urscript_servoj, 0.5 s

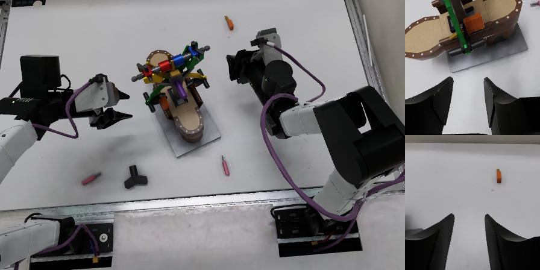R joints 19 103 35 63 1 10, 437 -147 106, 94 32 -10, 30 -94 -17, 43. L joints -8 78 50 -26 56 62, 290 139 147, 21 -87 -45, -97 -13 -21, 44. Camera -30 -28 804, 33 -1 -94, -7 -100 -1
servoj([0.3377, 1.8012, 0.6043, 1.0938, 0.0156, 0.1678]) # right
rq_move(129) # right
servoj([-0.1369, 1.3635, 0.8745, -0.4522, 0.9763, 1.0855]) # left
rq_move(124) # left

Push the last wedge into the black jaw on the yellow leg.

servoj([0.2223, 2.2118, 0.8728, 1.3659, 0.0541, -0.0015]) # right
rq_move(126) # right
rq_move(125) # left
